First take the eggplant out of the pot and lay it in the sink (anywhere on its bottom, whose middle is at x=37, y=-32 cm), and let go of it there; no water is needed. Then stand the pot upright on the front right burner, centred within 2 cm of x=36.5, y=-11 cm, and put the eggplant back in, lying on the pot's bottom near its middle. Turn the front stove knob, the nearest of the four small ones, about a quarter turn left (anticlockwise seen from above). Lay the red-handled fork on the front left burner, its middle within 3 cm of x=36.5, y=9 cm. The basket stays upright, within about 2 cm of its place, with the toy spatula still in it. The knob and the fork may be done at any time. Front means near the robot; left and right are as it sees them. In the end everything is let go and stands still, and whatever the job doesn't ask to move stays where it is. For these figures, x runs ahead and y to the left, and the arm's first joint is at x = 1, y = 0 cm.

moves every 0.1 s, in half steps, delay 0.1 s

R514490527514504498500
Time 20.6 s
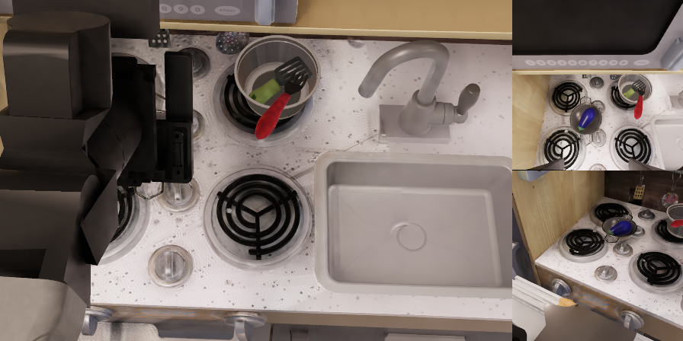C566 R474635320505568573600498494073

R527478554530508497500
R552496575543520494495
R579526579547532494495
R593584564540542495492
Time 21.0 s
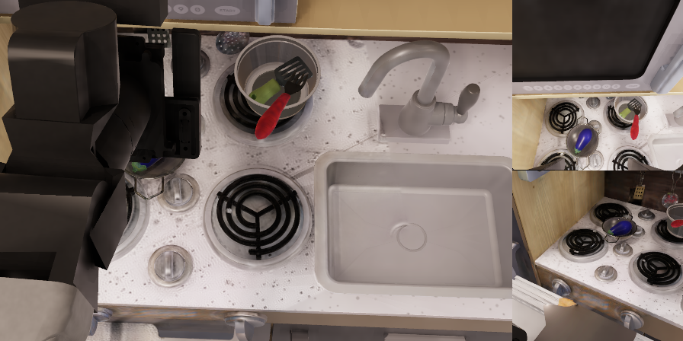C566 R478633328509556583599498490069

R600612556537548498500
R590624549530544499492
R581624544522540500500
R566608533515532501500
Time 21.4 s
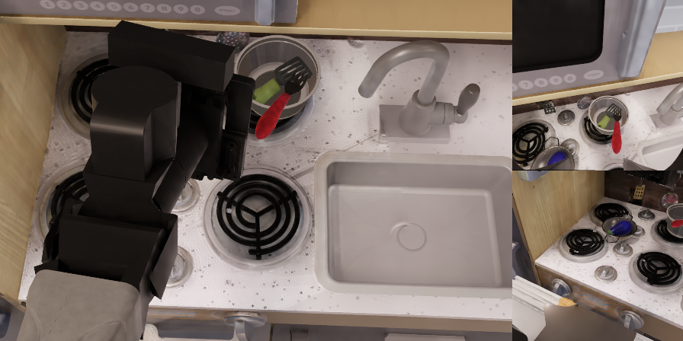C566 R491651334527545585595498470059

R556594523511526501500
R543570512506518501500
R532558503502514501500
R521544495499510502500
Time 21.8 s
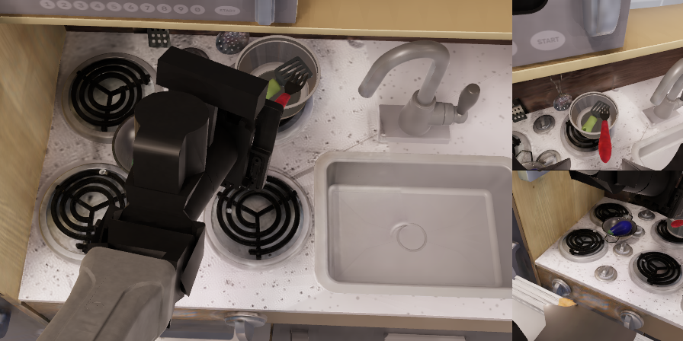C566 R498664339536541584592499461058

R512538490496508503500
R508540484494506504500
R507544481491506505500
R505548480489506504500
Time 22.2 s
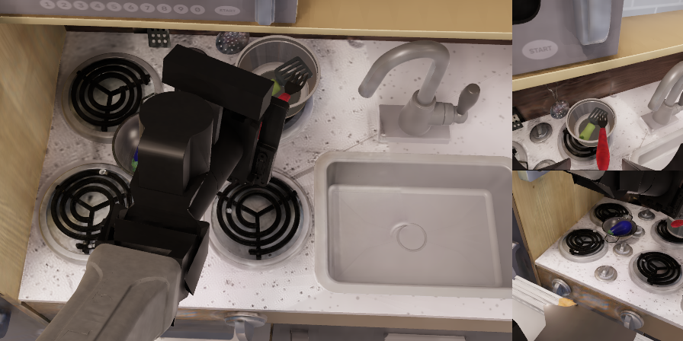C566 R499663340538537585591500459058

R505550480489506504500
R503546481489504504500
R503528486494504504500
R503506495
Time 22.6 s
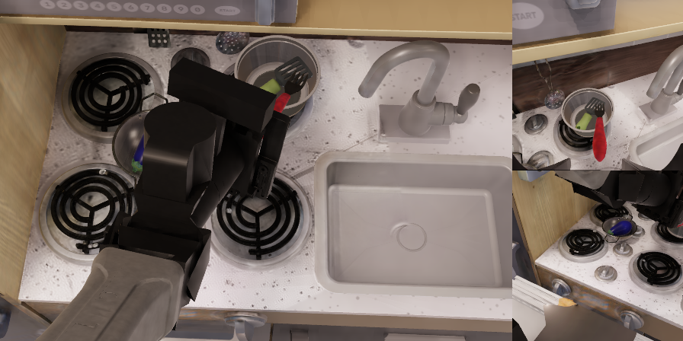C566 R500669338539542582591500458058

hold
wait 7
R503498513503498499500
R508498524505498498500
R515512537
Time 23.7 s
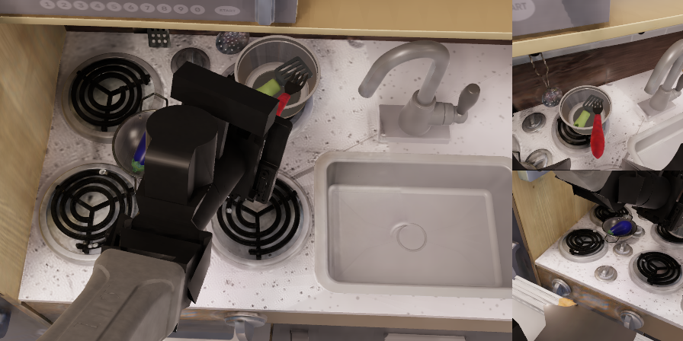C566 R500669337540542582590500456058

R520524546
R520522550503496499500
R518512554504496497500
R514498549506494496500
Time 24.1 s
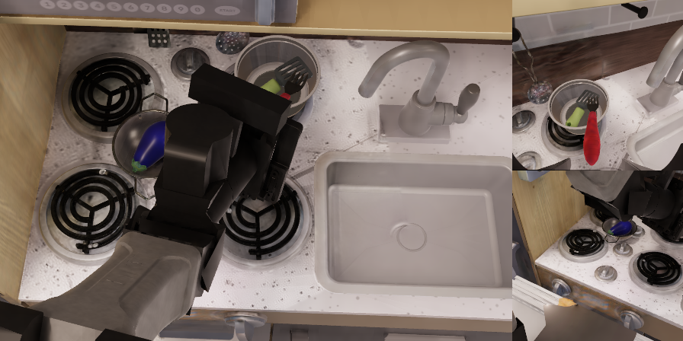C566 R503677340541545580589500454058

R508494542506494496500
R505490531505494498500
R501488525505494498500
R500486522505494498500
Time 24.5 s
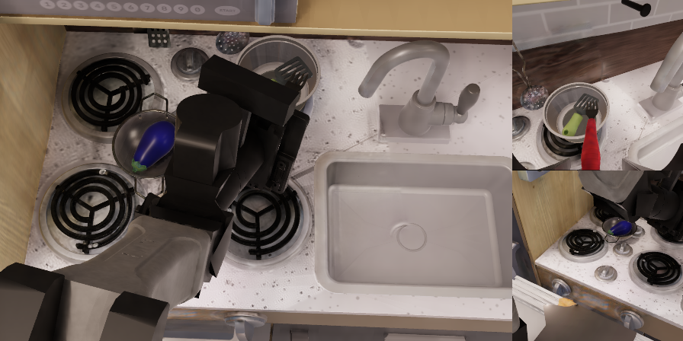C566 R505678344542544580589500454058

R498488521505492498500
R497490521504492497500
R497490519504492497500
R496492516503494499500
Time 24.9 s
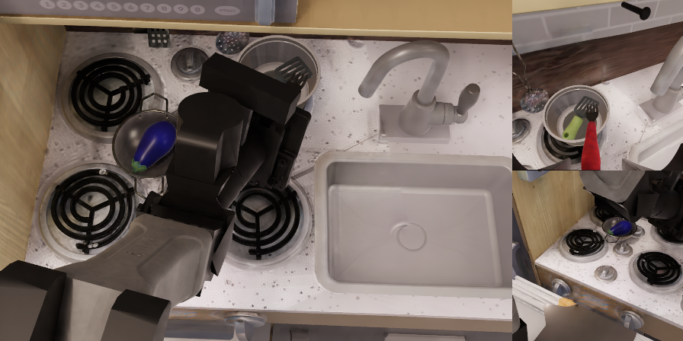C566 R505678345541543580589500454058

R496492512
R497496505
hold
R498504499
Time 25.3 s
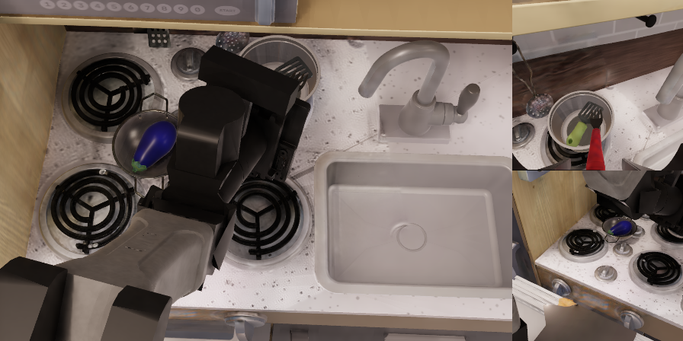C566 R505676347540542582590501456058

hold
hold
hold
hold
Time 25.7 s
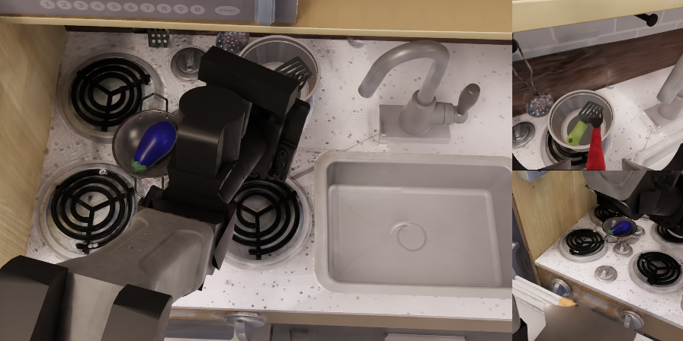C566 R505677347539542582590500456058

hold
R501500498498500499460
R501500498498500499460
R500500500498500499460
R500500500500500500477
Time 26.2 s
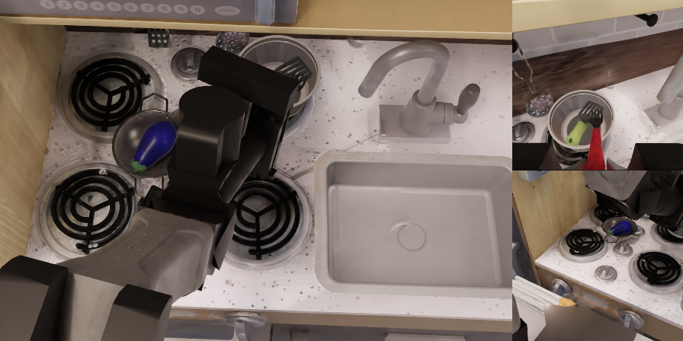C566 R505677347539542582590500456020

R501500498500500500482
R500500500500500500483
R501480507505498498483
R500460513513498495490
R474424521526482493490
R449390526538468490490
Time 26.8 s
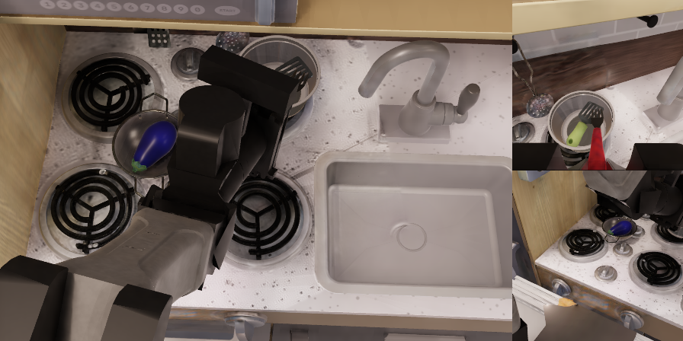C566 R505676347539541582590500457018

R404398495540442491490
R367426457538422492490
R348466429529408492490
R348488425525402490490
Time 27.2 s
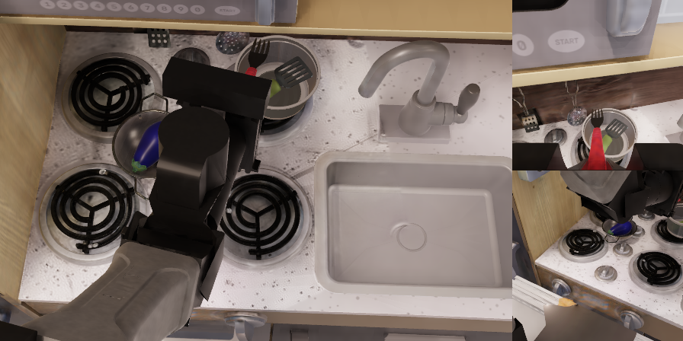C566 R494666345518527595598502481018

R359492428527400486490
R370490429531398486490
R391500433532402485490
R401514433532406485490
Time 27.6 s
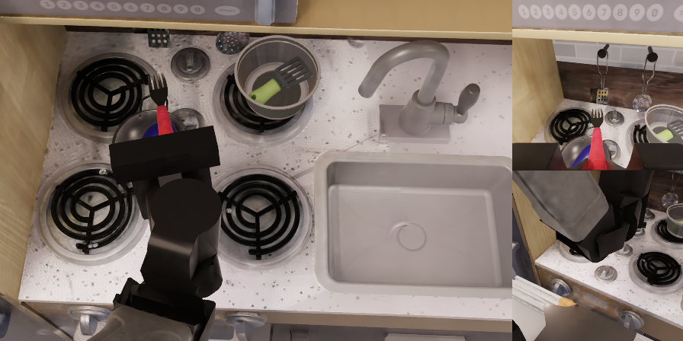C566 R474669335473520594596500527018

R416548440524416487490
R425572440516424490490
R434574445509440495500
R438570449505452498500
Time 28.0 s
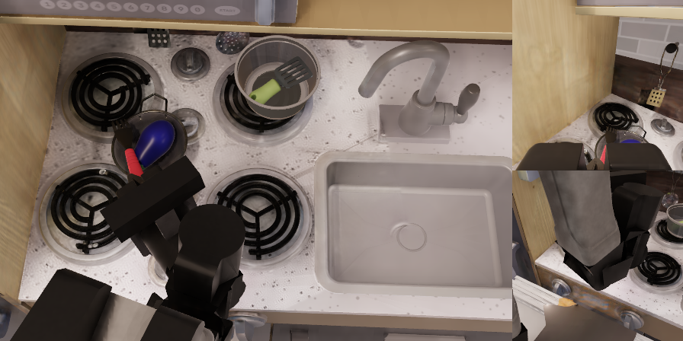C566 R463679328440516578579495561000

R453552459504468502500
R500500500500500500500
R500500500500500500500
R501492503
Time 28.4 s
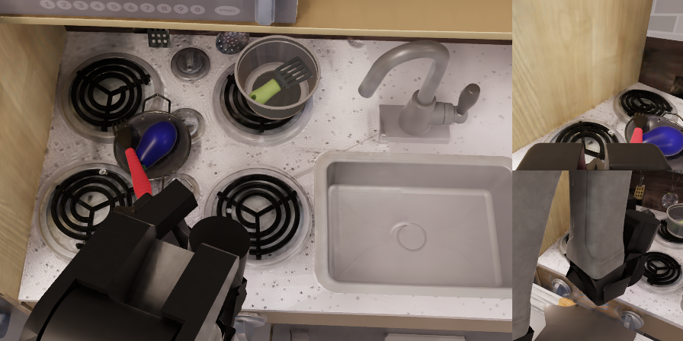C566 R459688324430516570571498571000

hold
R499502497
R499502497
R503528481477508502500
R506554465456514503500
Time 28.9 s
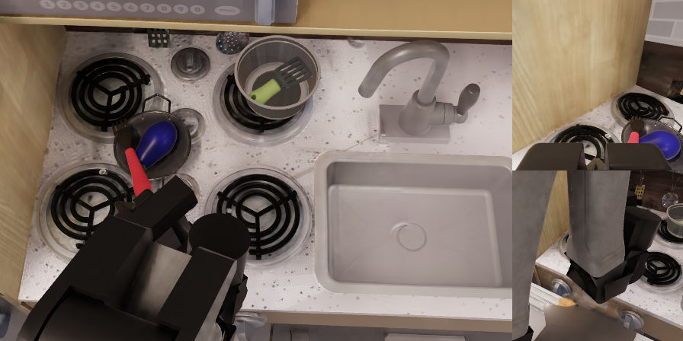C566 R459687324431516570571497571000

R524534461445526490515
R540500460443536476515
R550466471449538464529
R550464476449538459514
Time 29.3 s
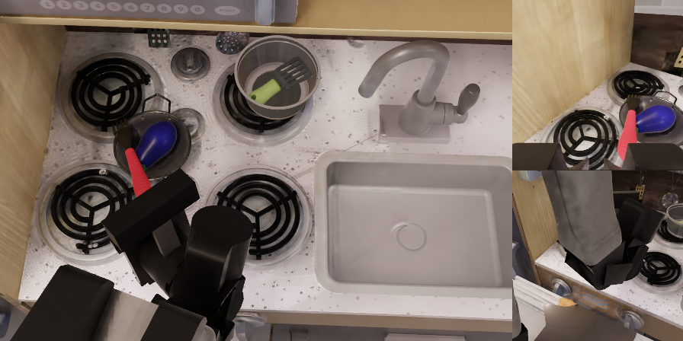C566 R462687321440533573578506562020

R547488472447536467520
R545506464448532474509
R537518460458526481512
R529514468469518487500
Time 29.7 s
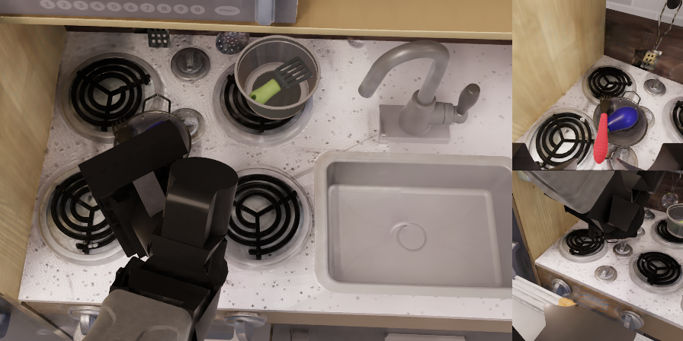C566 R469679323458552574587500549044

R517508475480512490500
R511502483489506495500
R505496489496504496500
R504492493
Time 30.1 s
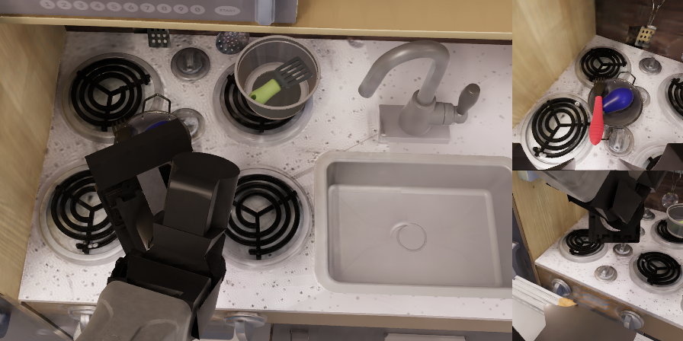C566 R471681320463561570589502545047

R504490496
R504490496
R504490497
R503494499
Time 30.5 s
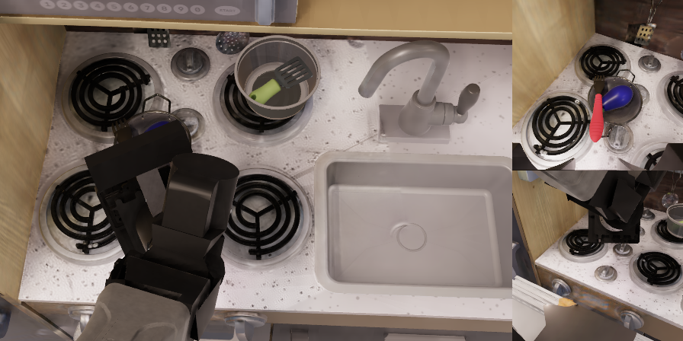C566 R472681320465562570590501544047

hold
hold
hold
hold
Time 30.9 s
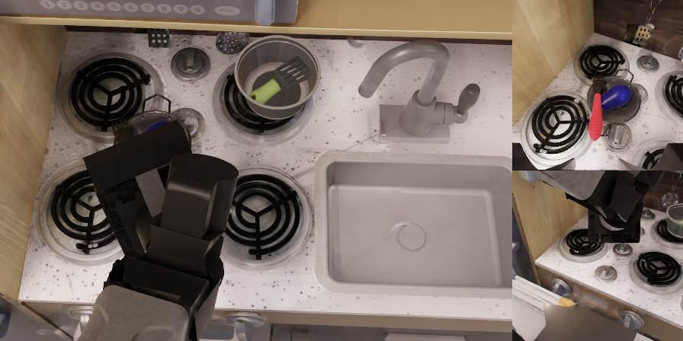C566 R472680319465562570590501544047

hold
R500492527509506500496
R499488551520510501500
R490500566523512503491
R482518572521512506500
R477542556512510508500
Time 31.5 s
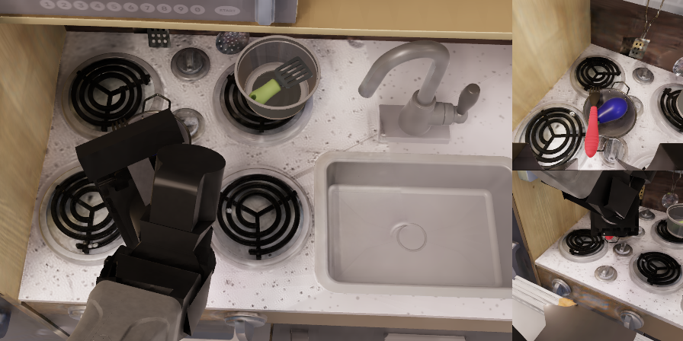C566 R471679325467557575590497543038

R474552539505510509500
R481546524503508508500
R484542514501508507500
R493532505499506506500
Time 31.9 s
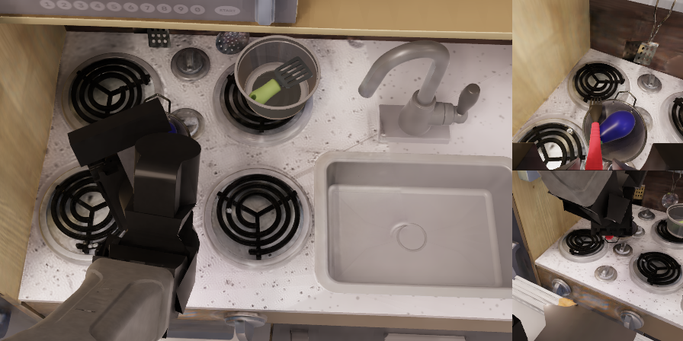C566 R467684332467555577591497541036

R496526498499506506500
R499522493497506505500
R498522490497504505500
R497526487496504504500
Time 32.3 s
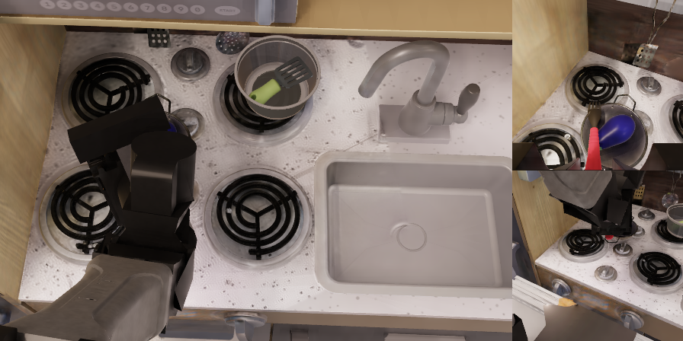C566 R466685334468553578592497540036

R497526487496504504500
R497524487496502504500
R497516492
R499506497
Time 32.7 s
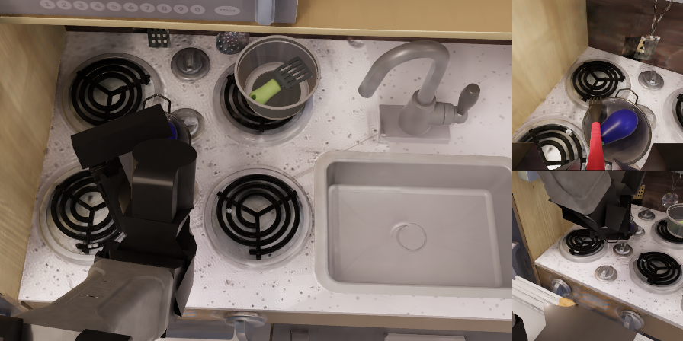C566 R466688332468554577592499539036

hold
hold
hold
R499502497
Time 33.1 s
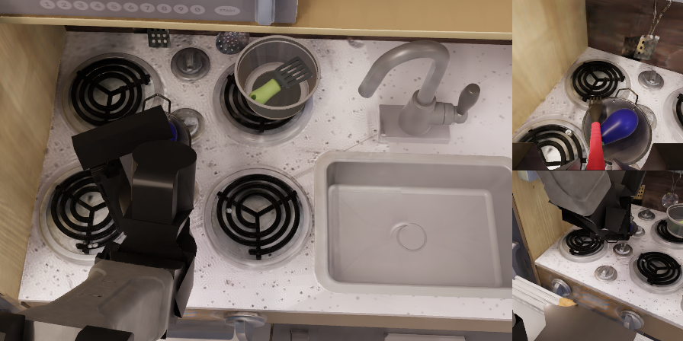C566 R466688332468554578592499539036

hold
R497506496497500501494
R498510495497500501494
R498510495
R499506497
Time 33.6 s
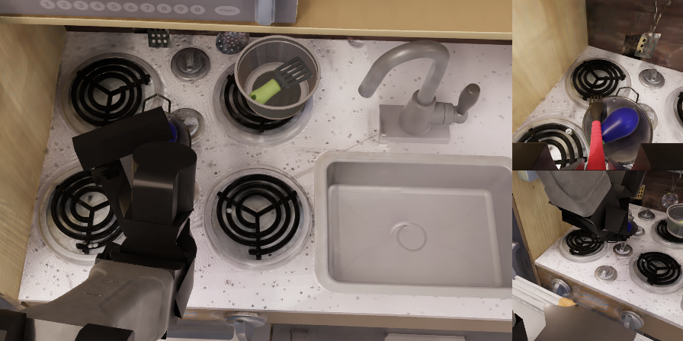C566 R466689332468554577592500539028

hold
R501496503
R501496503
R499496502
R499496502
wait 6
R501498503503500499470
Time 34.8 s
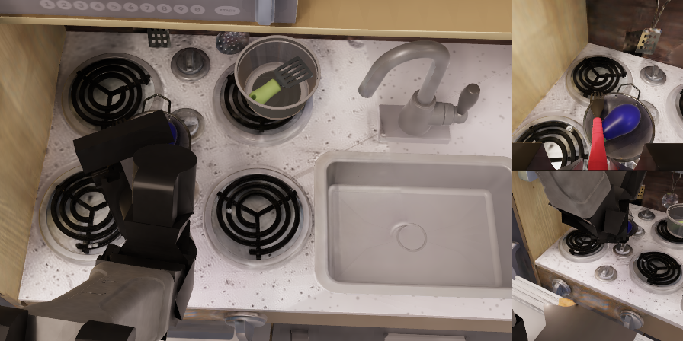C566 R466689331468555577592500539030

R501496503503500499470
R500498500501500498481
R500500500500500500482
R499488502503500499482
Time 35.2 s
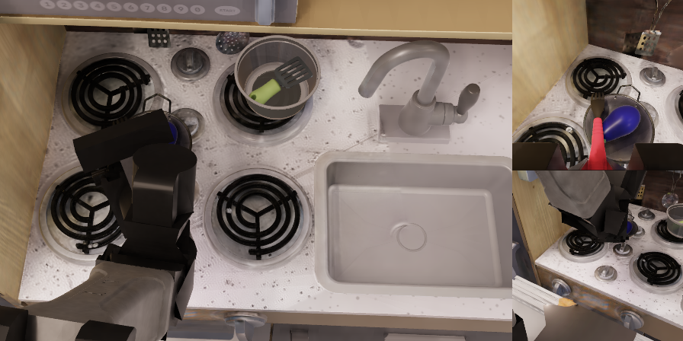C566 R466689332468554578592500539018

R498476504506498501490
R507426508527504500490
R514376512547510499490
R477404493547508503490
R444454479539502506490
R427532453513498509490
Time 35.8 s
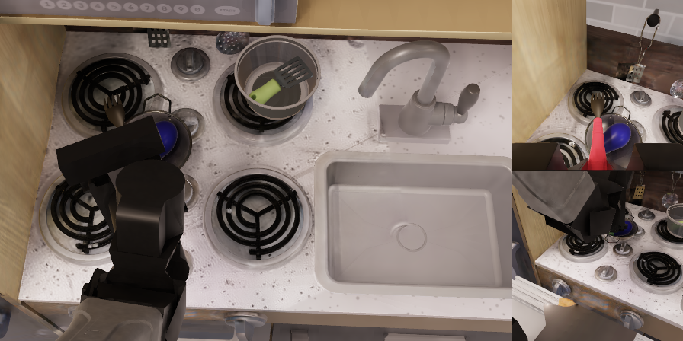C566 R464677330469539587593493536018

R427572440494494508490
R461562461491500505490
R483542480492504503490
R498520499
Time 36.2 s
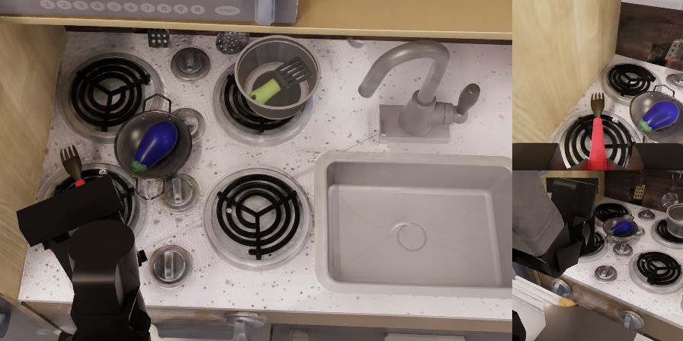C566 R452689319463543582591499542018

R501512503500504500490
R504510502
R502506501
R502504501
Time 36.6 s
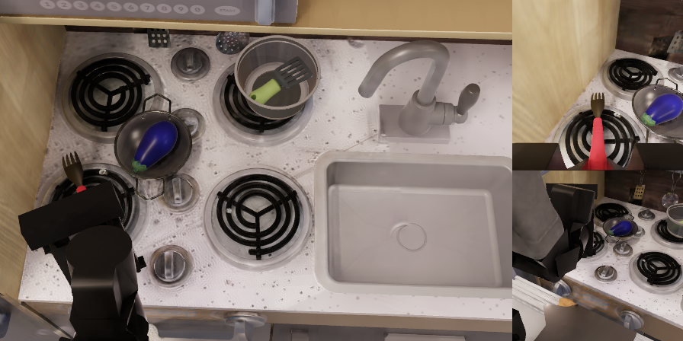C566 R452691319463543583591500541018

R502504501
R503506499
R503506499
R503506499
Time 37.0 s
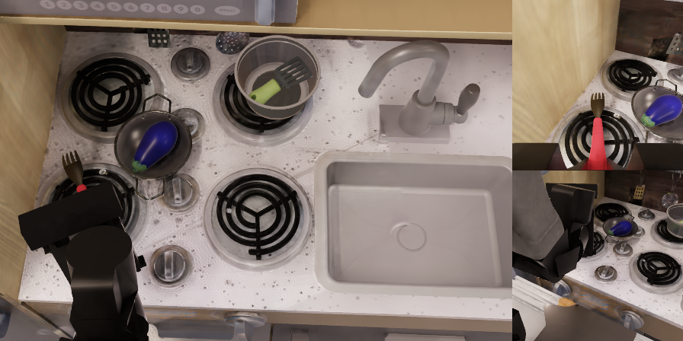C566 R452691319464543583591500540018

R502504501
hold
hold
hold
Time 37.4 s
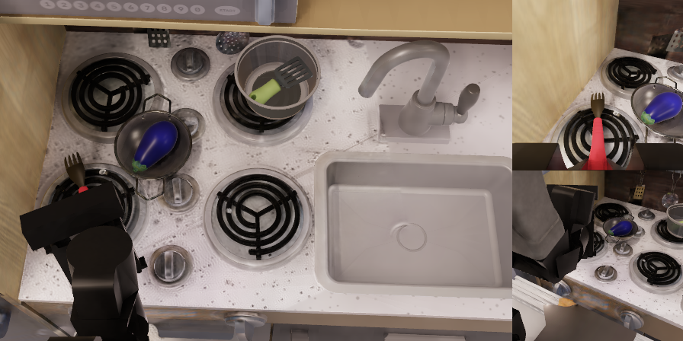C566 R452692319464543583592500540018

hold
R500498500500500500527
R500498500500500500527
R500498500500500500525
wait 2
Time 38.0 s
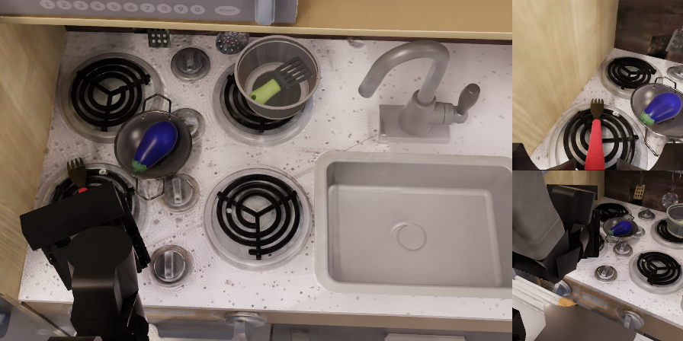C566 R452692319464543583592500540046

hold
hold
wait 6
R505494503500506500500
R512488504500510500500
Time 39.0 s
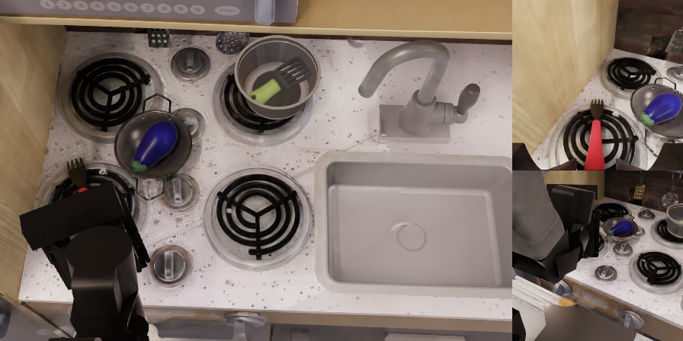C566 R452691319464543583592499540044

R522500469489524499500
R532516431476536499500
R535492437477548502500
R541468462480556504500
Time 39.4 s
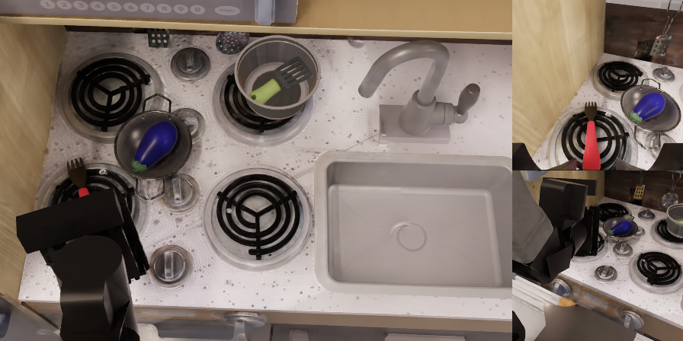C566 R455687316473543586595499530044

R570430526488570505500
R598410573491584509500
R596422603493586510504
R585450607492582512500
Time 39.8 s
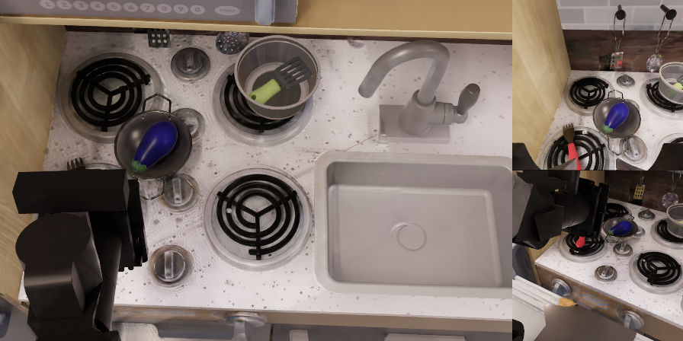C566 R462671323499540592600504500045

R559528578482566509505
R541574558478554509500
R527594531478540505500
R515588523481528502500
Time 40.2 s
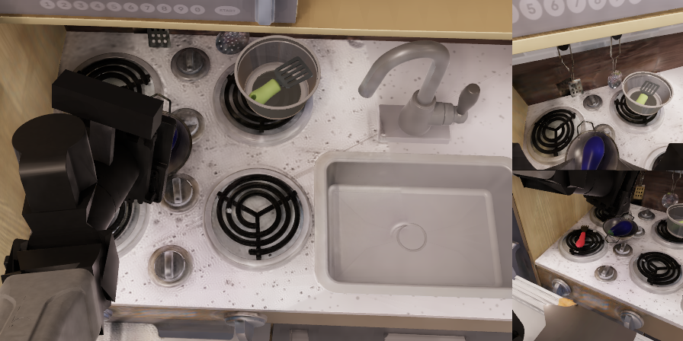C566 R470671337526545586594507468049

R509558518490518502500
R506534519496512500500
R504512520502506501500
R500500522
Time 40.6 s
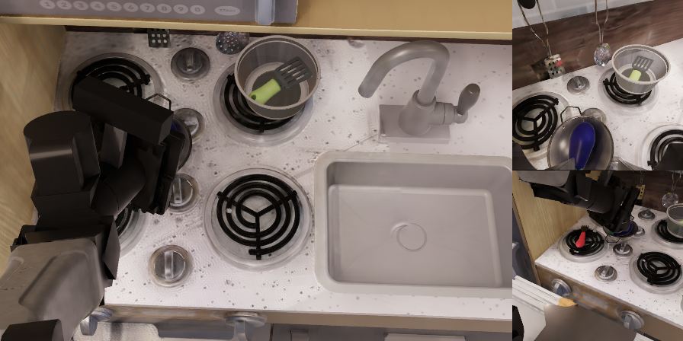C566 R472682337533553578591504459049

R499498520
R499498520
R499498520
R499498520
R500498518
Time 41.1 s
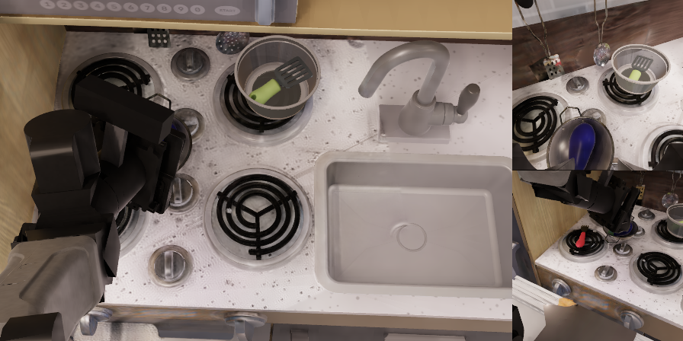C566 R472682338534552578591504458049

R501496512
R501496507
hold
hold
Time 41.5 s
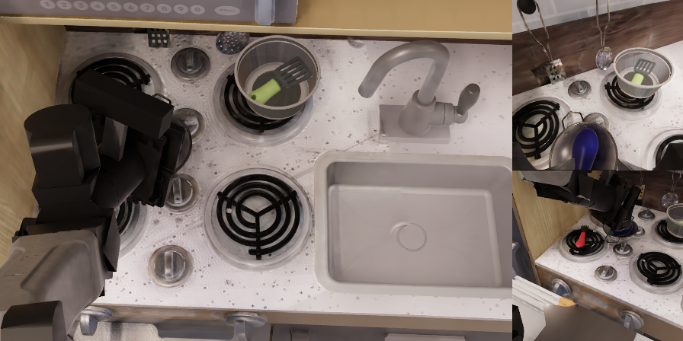C566 R472682340534551579591505458049

hold
R501504498
hold
hold
hold
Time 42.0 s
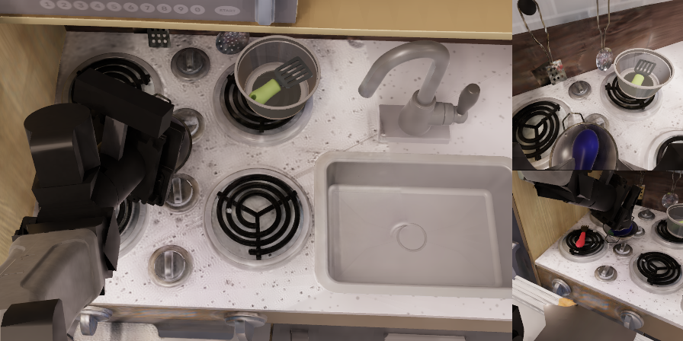C566 R472682340534551579591505458049

hold
R500506509
R499512520496502498500
R497526538494502499500
R496536549492502498500
R496544540489502499500
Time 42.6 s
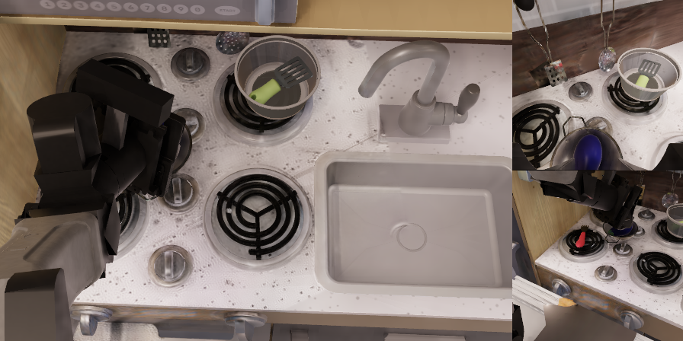C566 R472684344534552578590504457049

R496548527487502498500
R498540508487500498500
R498534499489500499500
R498524490491500500500
